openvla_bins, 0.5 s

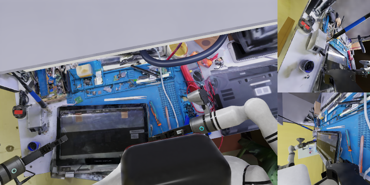R 59 154 766, -82 34 45, 48 -1 88, 42. L -275 168 775, 59 -33 73, 64 -36 -68, 64. Camera 850, 0 -16 -99

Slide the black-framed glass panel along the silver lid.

128 128 128 128 128 128 171 133 128 128 128 128 128 255
